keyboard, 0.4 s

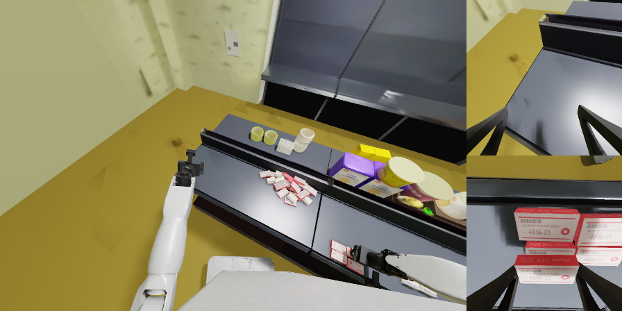R 601 851 17, 8 99 14, -90 1 44, 68. L -226 718 452, -6 61 79, 99 14 -3, 89. Base. Camera 896, 0 82 58, 100 0 0

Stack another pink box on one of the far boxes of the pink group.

R> a2 f11 w3 z10
